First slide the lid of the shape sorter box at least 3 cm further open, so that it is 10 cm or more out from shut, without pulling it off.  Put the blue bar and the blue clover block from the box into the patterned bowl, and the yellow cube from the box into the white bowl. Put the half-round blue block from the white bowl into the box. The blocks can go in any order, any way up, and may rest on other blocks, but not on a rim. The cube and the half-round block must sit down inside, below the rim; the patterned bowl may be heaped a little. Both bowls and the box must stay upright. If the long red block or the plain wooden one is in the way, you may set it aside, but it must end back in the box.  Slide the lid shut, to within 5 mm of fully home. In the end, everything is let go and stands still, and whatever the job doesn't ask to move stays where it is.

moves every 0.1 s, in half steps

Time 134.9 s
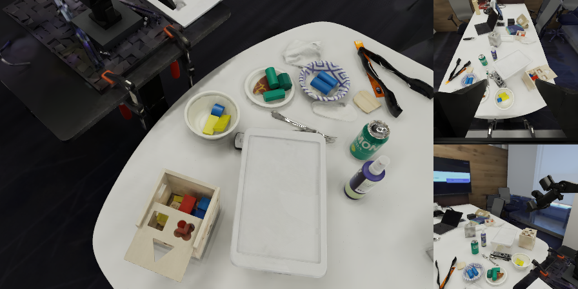C561 R491595373555566450432501427087

R498516484506508500460
R497534468510516500460
R492562440518530502460
R490582418524540503460
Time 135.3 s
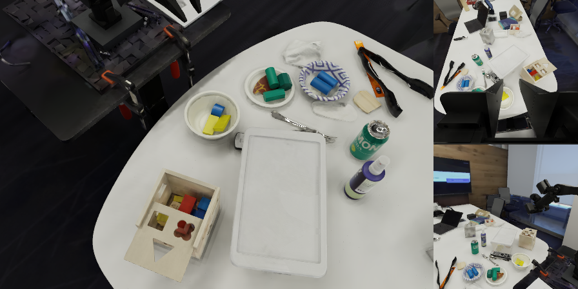C561 R490604364547572448422506438022

R488594410530546503472
R488592410530546503484
R490590410528544503500
R490590410528544503500
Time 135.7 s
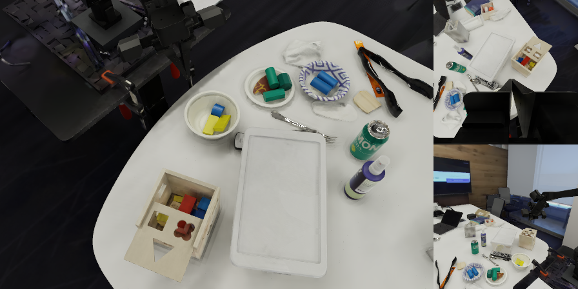C561 R487623346528583452406513468000

R491592408528544503500
R491590408526544503500
R490590410526544503500
R488590412528544503500
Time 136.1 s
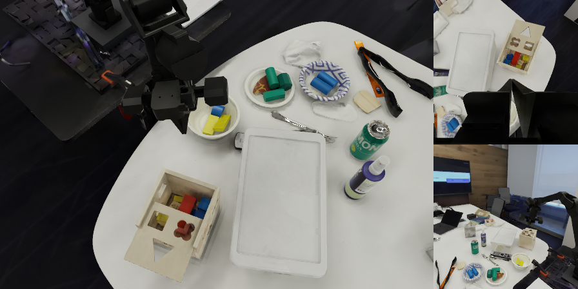C561 R485642328512592462401513501000

R488592410528546503500
R489592408528546503500
R490570430522536501500
R493548450514524500500
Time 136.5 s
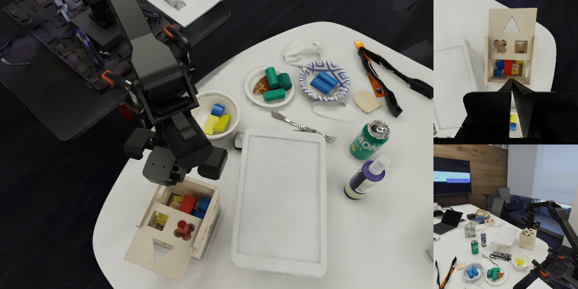C561 R482659313500597477405508531000

R499522476508512500500
R502506492
hold
hold
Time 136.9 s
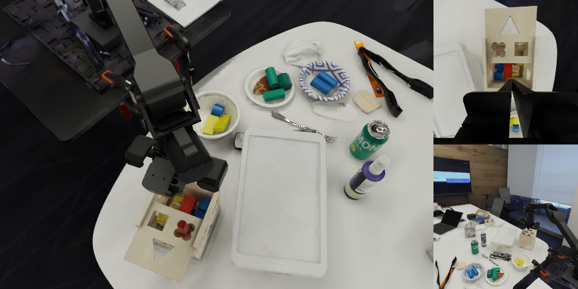C561 R482661311499598479406507534000

hold
R500512496
R500526492498498500500
R498548486498500502500
R498566482498500504500
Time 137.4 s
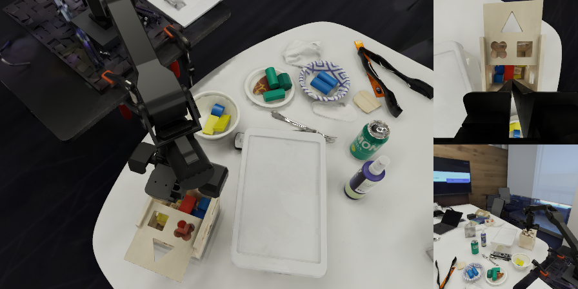C561 R482667309499598478406507534000

R499568478498500504500
R497564474496500504500
R491536464488500506500
R485512456482500508500
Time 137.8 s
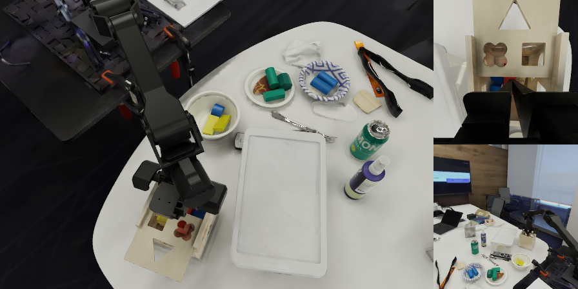C561 R482678305497597475406505533000

R483498452478502507500
R483500452478502507500
R485498462484502506500
R491498474488500506500
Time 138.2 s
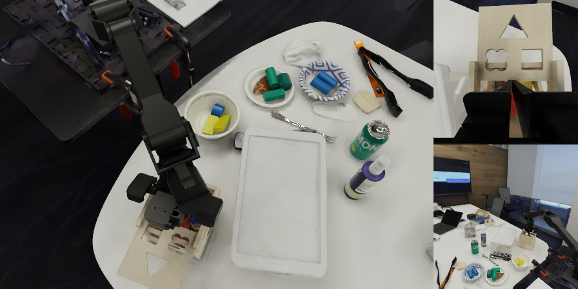C561 R478678295492592461406505533000

R491500480490500504500
R491500478490500504500
R494500488
R498498494
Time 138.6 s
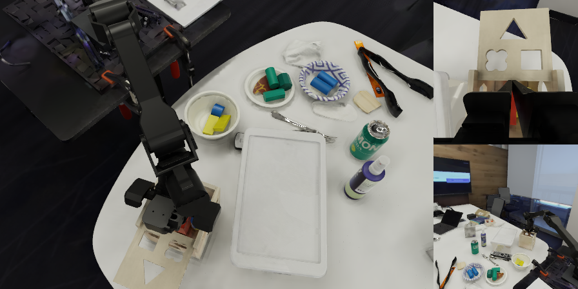C561 R477678292490590457406505533000

hold
hold
hold
R498496518508500498500
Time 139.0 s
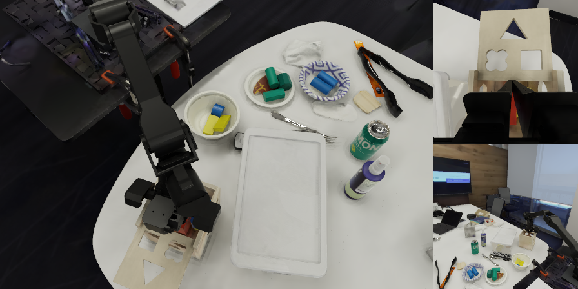C561 R477678292490590457406505533000

R493496538518500496500
R494496574536498493500
R489494598548498489500
R489490608552498487500
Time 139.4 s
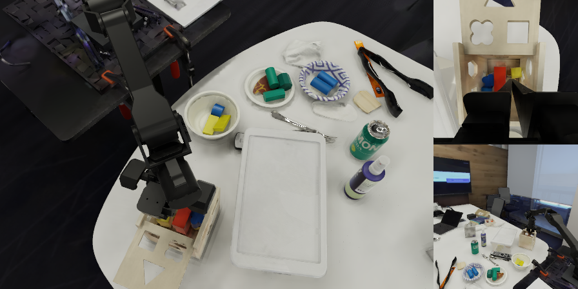C561 R475676305493597477406502533000

R487492610554498489500
R490496574532498493500
R491500538510500498500
R494502518
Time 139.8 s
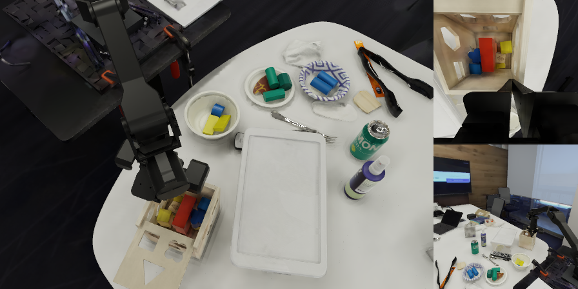C561 R473675320499600499406499533000

R491502520
R491500520
R491500520
R491502520
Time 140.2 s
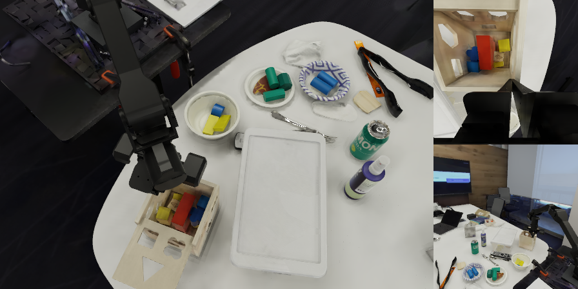C561 R472674323499600498406500533000

R491502522
R496502514
R498500506
hold
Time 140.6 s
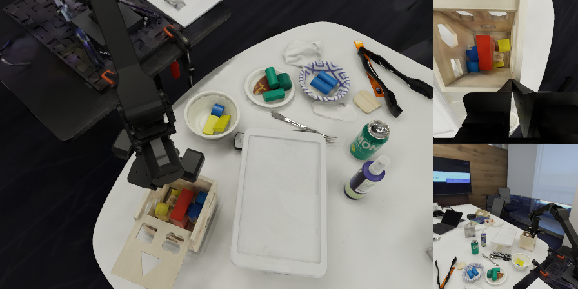C561 R471674325499600498406500533000

hold
R504490492
R508480484
R521466465498500500540
R529458453494500498540
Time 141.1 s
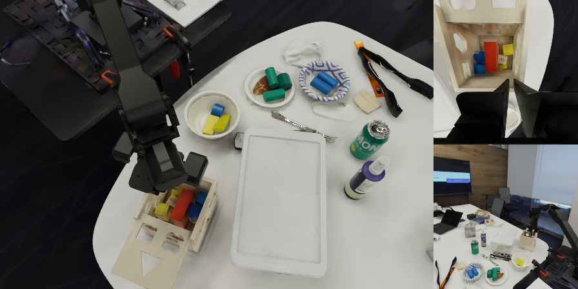C561 R473670321499600498406500533019

R546466443480502499537
R554478441468502499516
R547490451470502499500
R535494465478500499500
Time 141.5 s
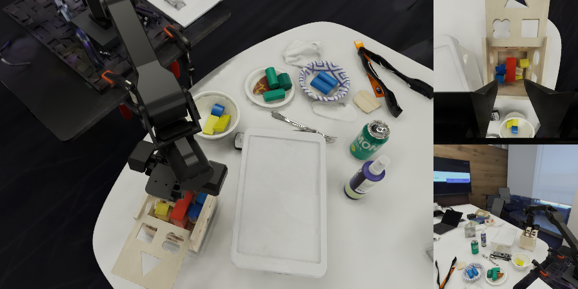C561 R482666311499598481406506533046

R514496482488500500500
R506500494
hold
hold
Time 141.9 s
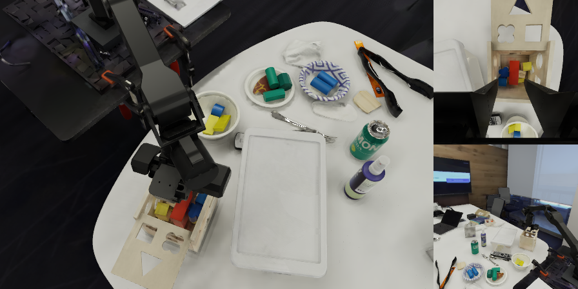C561 R484666309499597477406507532046

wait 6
R498514500500502504500
R494530500500502506500
R490558500502502510500
R488578500502500512500
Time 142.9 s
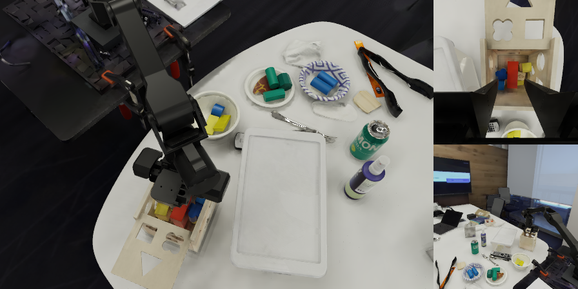C561 R482674309494597477406502533046

R490574498502500510500
R494564500502500506500
R498548498
R500546500
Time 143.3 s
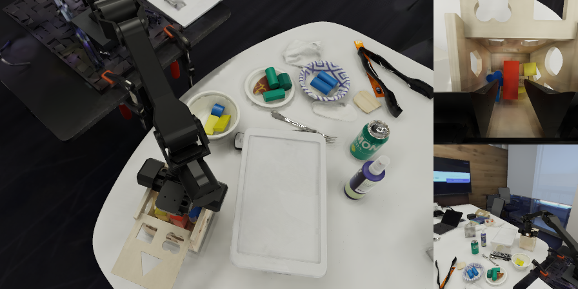C561 R481686309491597478406498534046

R500526500
R500508500
R500500500500500500494
R500500500500500500494
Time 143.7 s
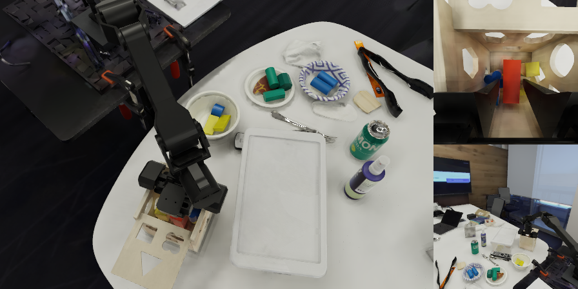C561 R481688310490597478406498534039

R500500500500500500488
R500500500500500500488
R500500500500500500488
R500500498500500500488
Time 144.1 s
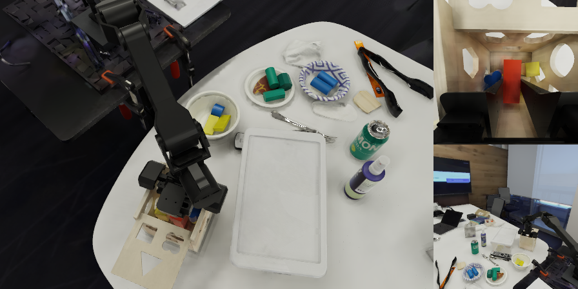C561 R481688309491597478406498534027

R502500500500500500494
R500498500500500500489
R500500500500500500494
R500500502500500500494
